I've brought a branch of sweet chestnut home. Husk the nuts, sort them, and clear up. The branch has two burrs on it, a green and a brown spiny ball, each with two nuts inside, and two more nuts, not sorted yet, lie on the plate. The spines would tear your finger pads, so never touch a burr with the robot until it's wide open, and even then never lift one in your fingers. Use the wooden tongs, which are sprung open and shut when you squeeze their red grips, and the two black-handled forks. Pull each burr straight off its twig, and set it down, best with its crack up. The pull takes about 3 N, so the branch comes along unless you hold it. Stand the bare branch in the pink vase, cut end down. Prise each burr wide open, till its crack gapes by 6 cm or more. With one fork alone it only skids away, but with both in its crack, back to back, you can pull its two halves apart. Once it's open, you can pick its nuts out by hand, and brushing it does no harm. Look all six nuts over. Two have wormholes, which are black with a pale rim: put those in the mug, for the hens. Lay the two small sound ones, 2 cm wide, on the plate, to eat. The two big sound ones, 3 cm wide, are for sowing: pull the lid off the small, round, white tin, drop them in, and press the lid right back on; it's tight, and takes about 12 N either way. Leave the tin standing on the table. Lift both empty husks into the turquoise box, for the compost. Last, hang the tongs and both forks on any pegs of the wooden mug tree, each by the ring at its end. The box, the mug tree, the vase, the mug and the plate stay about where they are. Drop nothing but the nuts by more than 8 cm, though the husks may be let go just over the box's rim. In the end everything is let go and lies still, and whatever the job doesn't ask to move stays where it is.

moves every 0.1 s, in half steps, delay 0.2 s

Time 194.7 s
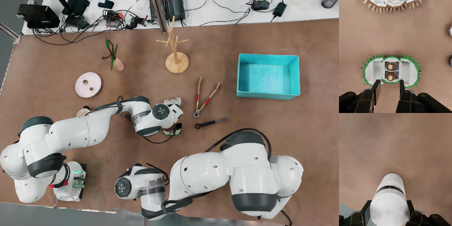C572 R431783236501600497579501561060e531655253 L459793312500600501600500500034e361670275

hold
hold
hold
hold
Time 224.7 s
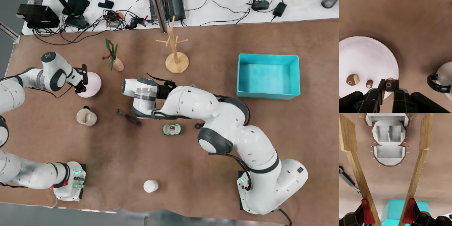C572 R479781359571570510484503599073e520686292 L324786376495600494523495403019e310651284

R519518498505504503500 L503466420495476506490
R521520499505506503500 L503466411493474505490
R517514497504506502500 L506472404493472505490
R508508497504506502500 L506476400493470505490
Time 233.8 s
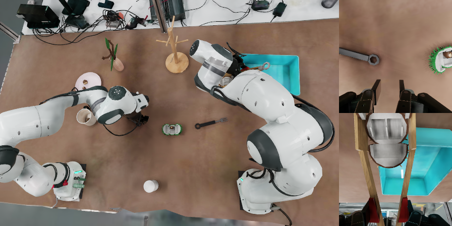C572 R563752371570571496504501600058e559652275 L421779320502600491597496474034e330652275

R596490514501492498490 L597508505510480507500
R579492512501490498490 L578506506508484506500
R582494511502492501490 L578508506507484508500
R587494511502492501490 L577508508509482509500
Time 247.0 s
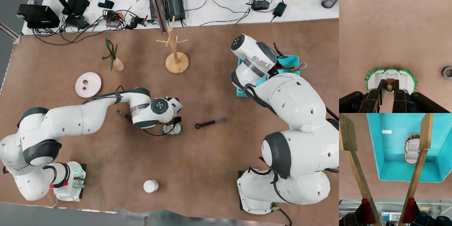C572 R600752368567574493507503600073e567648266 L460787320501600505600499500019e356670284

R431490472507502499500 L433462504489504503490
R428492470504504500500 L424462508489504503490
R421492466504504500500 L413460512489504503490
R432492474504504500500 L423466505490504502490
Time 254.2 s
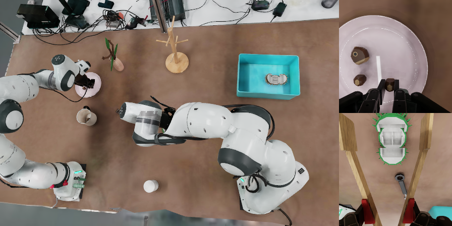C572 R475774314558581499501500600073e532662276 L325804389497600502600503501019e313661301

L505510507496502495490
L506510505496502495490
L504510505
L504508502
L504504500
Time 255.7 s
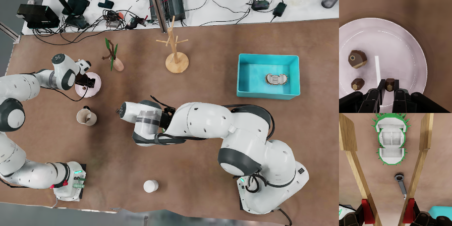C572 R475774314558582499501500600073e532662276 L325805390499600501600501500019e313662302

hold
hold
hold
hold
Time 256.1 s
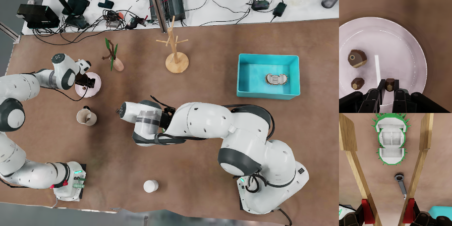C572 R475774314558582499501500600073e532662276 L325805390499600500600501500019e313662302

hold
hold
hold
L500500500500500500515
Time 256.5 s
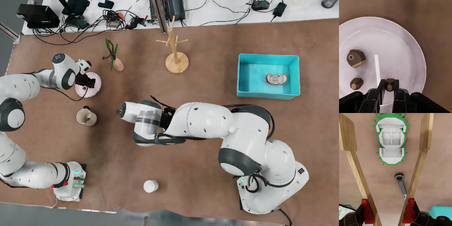C572 R475774314558582499501500600073e532662276 L325806390499600500600501500019e313662303

L500500500500500500515
L500500500500500500515
L498500499500500500507
hold
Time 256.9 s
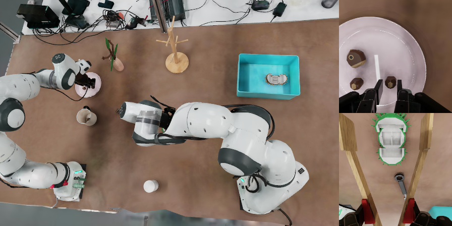C572 R475774314558582499501500600073e532662276 L325805390499600500600501500031e313662303

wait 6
R507512499499502497500 L497472501500498500500
R513526500 L494444504500494500500
R520538501499504497500 L483426511502486501500
R526544502501506498500 L473416518502478501500
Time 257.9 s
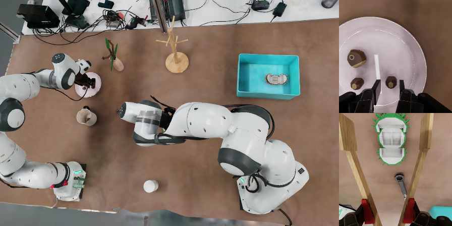C572 R475774314558581499501501600073e532663276 L325805390499600500600501500034e312662302

R531548505 L457426523502466501507
R534550504504504500500 L447442529502456501508
R537548503506502501500 L441456532502452501509
R538548501506502501500 L440466534502450501500
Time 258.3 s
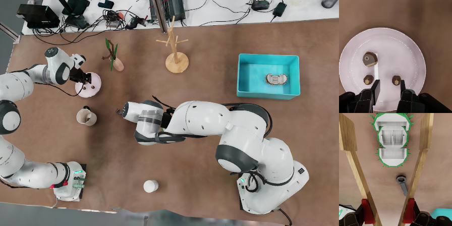C572 R477779314560580496502503600073e531664278 L322795394500600500600500510039e311659299

R538546500505502503500 L448486532501456503506
R538546501505502503500 L458504530501460503500
R530536502507502504500 L474512520499472502500
R523524503507502504500 L486526515499482502500
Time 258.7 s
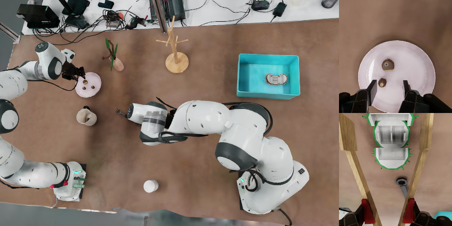C572 R481785314561579496502503600073e531665279 L313790398500600501595499531048e309659299

R515514501507502504500 L492530512499488502500
R511508501507502504500 L493530510501490503500
R510506503507502504500 L494526512503492504500
R510506503507502504500 L493522514503492504500
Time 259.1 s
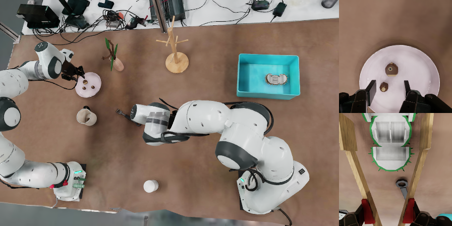C572 R483788314561579496502503600073e532665280 L311794399501600499593500538049e309661301

R511506501507502504500 L492520516505492503500
R511504501 L492520516505492503500
R511500501 L492520516505492503500
R509496500 L492516516505492503500
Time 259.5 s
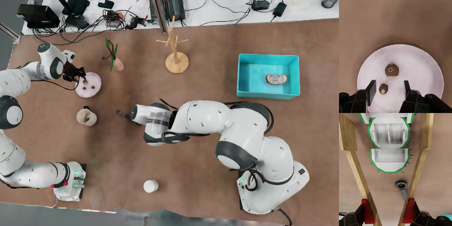C572 R483789314560580497503502600073e532665280 L311797399501600498592500539049e309662303

R508494502 L493510519507494504500
R508494502 L493504519507494504500
R508492502 L492502516507494504500
R509492500 L492500516507494504500
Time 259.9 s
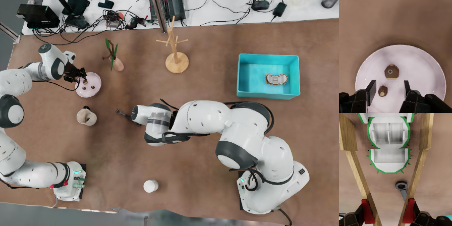C572 R484790314560580497503502600073e532665280 L311799399501600497592501539049e309663305

R509492500 L493502514507494504500
R509494500 L493502514507494504500
R509494500 L493502514505494503500
R507494499 L493502514505494503500
R506494501 L493502514505494503500
R506492501 L493502514505494503500
R506492501 L494502512505494503500
R506492501 L495502511505496503500
R506492501 L496502507
R506492501 L497500505
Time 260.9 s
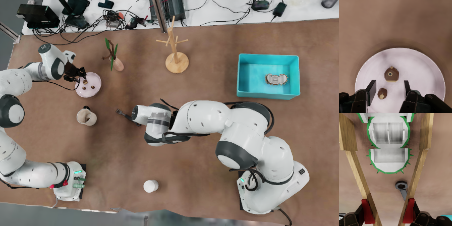C572 R484790314560580497503502600073e532665280 L310799400500600499591500541049e309664305

R507494499 L498500504
R507496499 L498500504
R504498500 L498500504
L498500504
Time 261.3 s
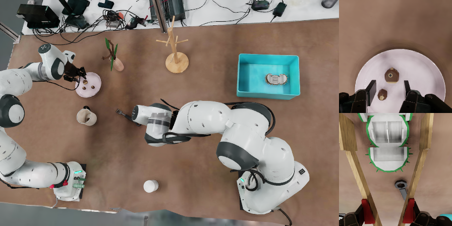C572 R484789314559580498503501600073e533664279 L310799401500600499591500541049e309664305

L498500504
hold
hold
hold
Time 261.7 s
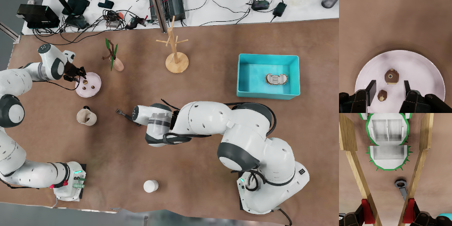C572 R484789314559581498503500600073e533664279 L310799401500600500591500542049e309664305

hold
hold
hold
hold
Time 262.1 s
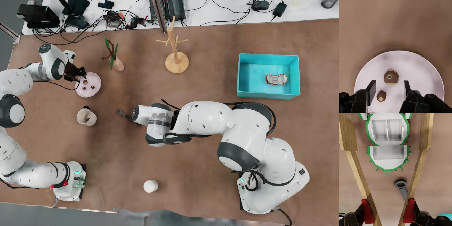C572 R485789314559581498503500600073e533664279 L310799401500600500591500542049e310664305

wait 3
R500500500500500500460
R500500500500500500460
R500500500500500500460
R500500500500500500460
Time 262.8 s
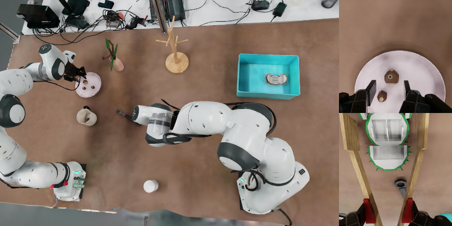C572 R485789314559581498503500600064e533664279 L310799401499600500591500542049e310664305

R500500500500500500460
R500500500500500500460
hold
hold
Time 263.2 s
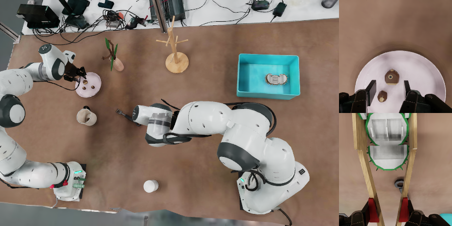C572 R484789314559581498503500600059e533663278 L310800401499600500591501542049e310664305

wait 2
R500474500 L500510500
R500450500 L499522502
R506428501 L499532502
R512412499 L501542503
R537410503495504497490 L500546504
R554418508490506497490 L502548505
R553440502489506499490 L501538507
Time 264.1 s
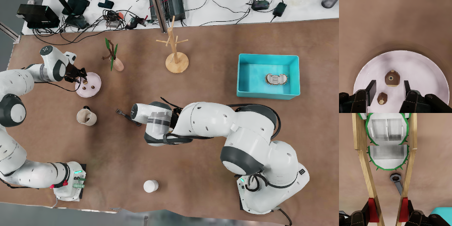C572 R485781317558581501504496600059e535660275 L310803401499600500591501542049e310665306

R564456506487506498490 L503526508
R572464508487506498490 L503514508
R580466514487508498490 L504508509
R563472508489506499490 L504506509
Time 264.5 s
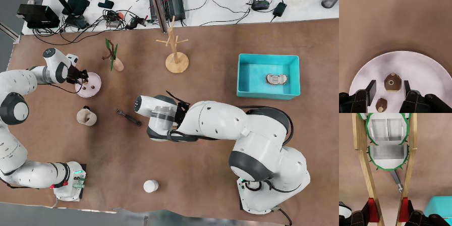C572 R492773322559581500507496600059e541656272 L309807400498600500591501542049e310667308

R564470511491506500490 L504506509
R566470511490506502490 L504506509
R573468515490508502490 L504506509
R560474510489506503490 L504506509
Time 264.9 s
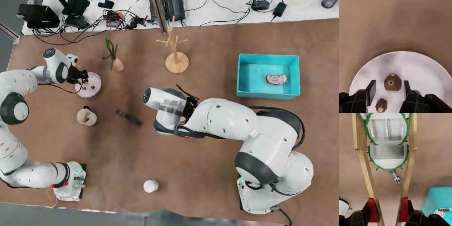C572 R503769326560580497511496599059e545653269 L309807400498600500591501542049e310667309

R561474513491506504490 L503504508
R562476516491506504490 L502504505
R568474521491506504490
R553480516493504505490
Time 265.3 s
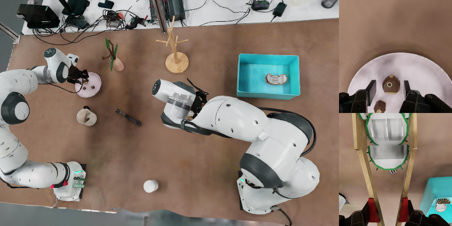C572 R514766331560580494515496599059e549651267 L310808401498600500591501541049e310667309

R555480519493506505490
R561480522493506505490
R569480528493506505490
R553484523493504505490
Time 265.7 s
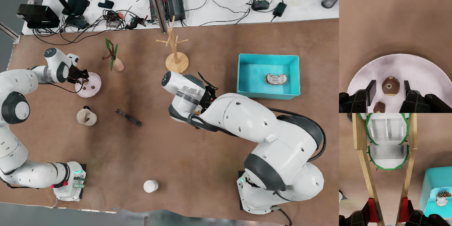C572 R526762336560579490520497598059e553649265 L310808401499600500591501541049e310668310

R556484527495502506490
R560486528495502504490
R569484536495504504490
R557486529
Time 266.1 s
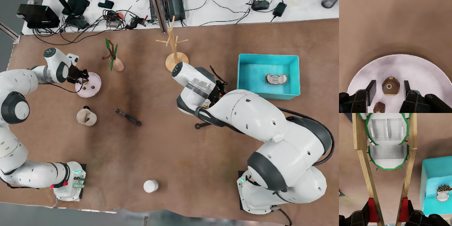C572 R536760341558580486525498597059e556649264 L310808402499600500591501542049e310668310

R561488534496502503490
R564488537496500503490
R573488542496502503490
R557490534
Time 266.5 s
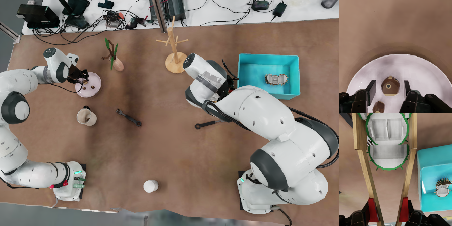C572 R545759345557581484529498596059e558648264 L310808402499600500591500542049e310668310

R560490537495502502490
R561490543496502500490
R569488549497502501490
R553490545
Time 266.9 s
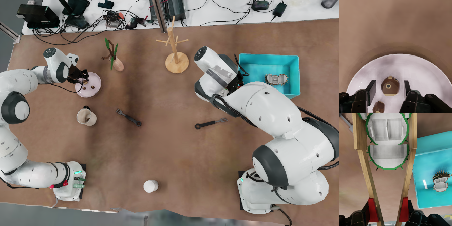C572 R556758349556581482533499595059e560648264 L310808402499600500591500542049e310668310

R556494549496502503490
R558496552495502502490
R569500558495504502490
R554504552494502504490
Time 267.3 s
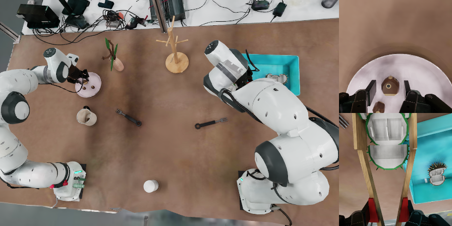C572 R567756354556581481536498593059e562648265 L310808402499600500591500542049e310668310

R557508556494504504490
R561508561493504501490
R570508565493504501490
R556508558493502501490
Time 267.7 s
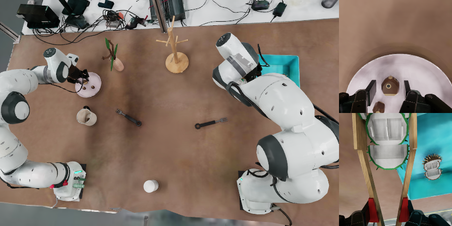C572 R577756358555581479540498592059e564649268 L310808402499600500591500542049e310668310

R559512560495502502490
R563512561495504502490
R570512565495504502490
R577518569495506502490
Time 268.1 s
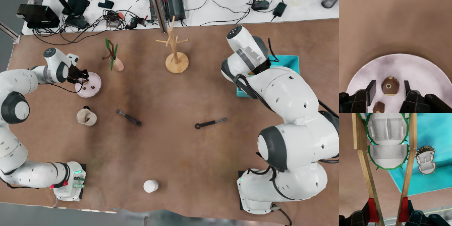C572 R588756364554581476543498590059e566651272 L310808401499600500591500542049e310668310

R581526571495506502490
R556526558494502504490
R543536551492500503490
R533544546493500501490
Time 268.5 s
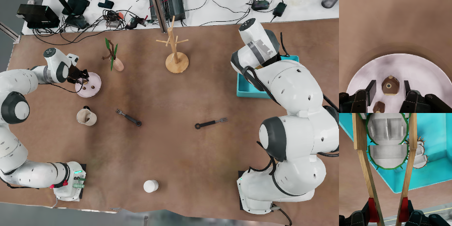C572 R601757370552581474548498588059e569653278 L310808401499600500591500542049e310668310

R520554540495498502490
R514564534
R508570529
R503572524
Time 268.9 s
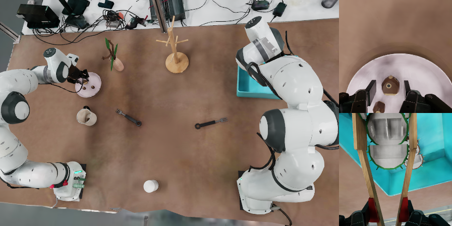C572 R605763373551581473549499587059e570657284 L310808401499600500591500542049e310668310

R501570521
R502564519
R501556516
R502540514
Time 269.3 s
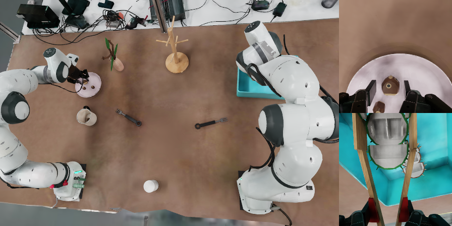C572 R605772375551582472548500588059e571659288 L310808401499600500591500542049e310668310

R502534514
R502530514
R502530514
R503532513
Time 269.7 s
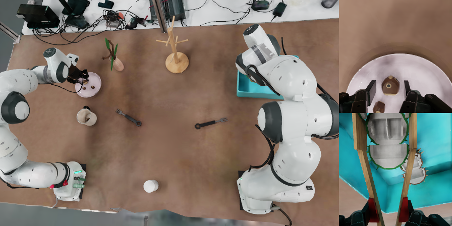C572 R605776375551581472547500588059e571661290 L310808401499600500591500542049e310668310

R503534513
R501536512
R502530510
R502524510
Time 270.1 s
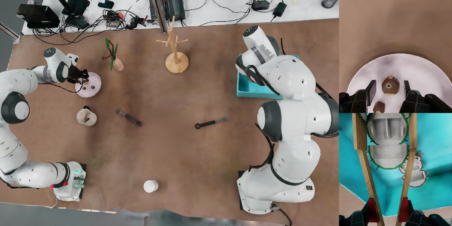C572 R605779375551582472547500588059e571662291 L310808401499600500591500542049e310668309

R502518510
R502516510
R502514510
R502514510
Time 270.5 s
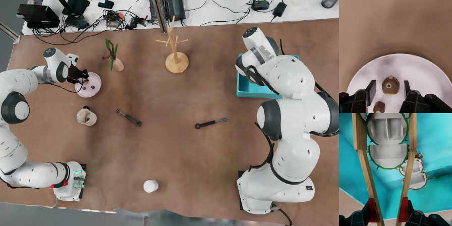C572 R605780375551581472548500588059e571662292 L310808401499600500591500542049e310668309

R501510512
R501506512
R500500509
R499498506
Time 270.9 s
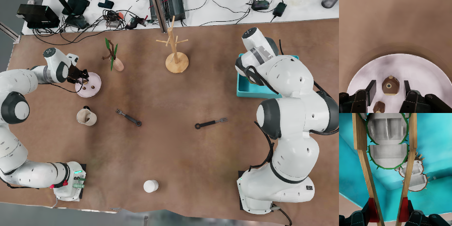C572 R605782376551581472548500588059e571663293 L310808401499600500591500542049e310668309

R498496504
R499496502
R499496502
R499496502
R499496502
R499496502
R499496502
R499496502
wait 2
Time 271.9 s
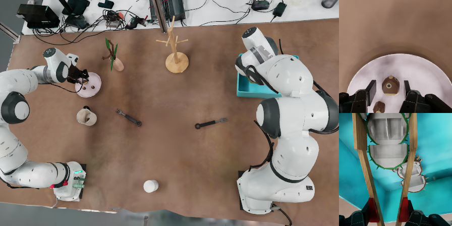C572 R606783377551581472548500588059e571664294 L310808401499600500591500542049e310668309

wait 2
R497500496
R499498497498500499514 L500500500500500500460
R499498497498500499514 L500500500500500500460
R499498497498500499514 L500500500500500500460
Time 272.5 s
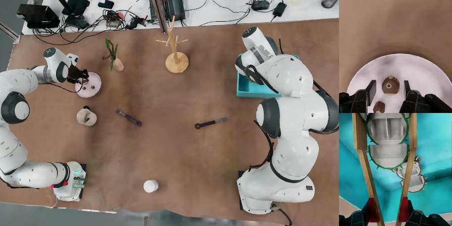C572 R605783377551581472548500588059e571664294 L310808401499600500591500542047e310668309

R499498497498500499507 L500500500500500500465
R500498496 L500500500500500500472
R500498496 L500500500500500500472
L500500500500500500472
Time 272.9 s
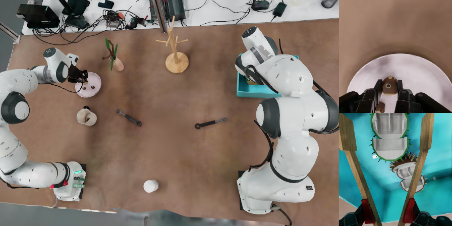C572 R605783377551581472547500588073e571664294 L310808401499600500591500542029e310668309

hold
hold
hold
hold
R500464500 L500476500
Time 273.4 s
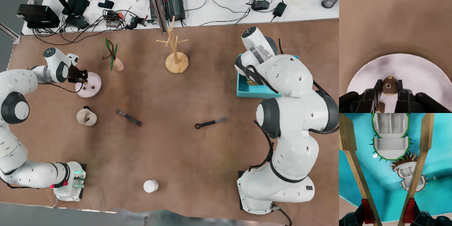C572 R605782376552581472547500588073e571664294 L310808401499600500591500542029e310668309

R500428500 L501452498
R497398501 L504430488500502500490
R495378497 L506418479498506499490
R471380494499488502500 L513420448496514500490
R449392490498480499500 L519428420494522499490
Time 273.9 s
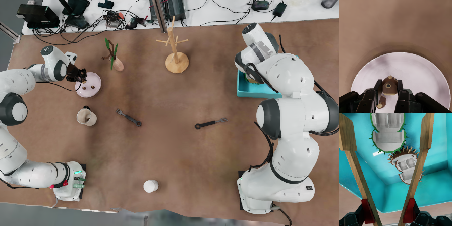C572 R606772378553580471549499587073e570662291 L310801401500600500591500541029e310664305

R427422489496474498500 L522442404491528500490
R416444488496468494500 L524452396491530500490
R415460486495464493500 L523458395491530500490
R440476481494472495500 L515472422495522502490
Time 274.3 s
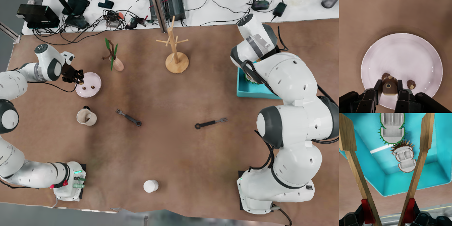C572 R599759379556579476542498591073e568658286 L313792392502600495595500532029e309658298

R441476479495472493500 L512472423495522502490
R440474481495468493500 L512472421495524502490
R429470481496464491500 L513470412492528503490
R443474480496472494500 L510474433495522504490
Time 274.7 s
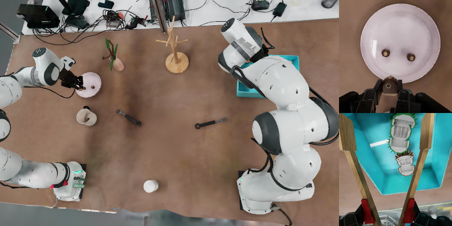C572 R587755380562576483530498596073e564656283 L316787380503600491598499522029e308653289

R439472478496470494500 L511474429495524504490
R437472479496468494500 L512474425495526504490
R429472481496464491500 L513472412494530504490
R445478481495470493500 L509476435497522505490
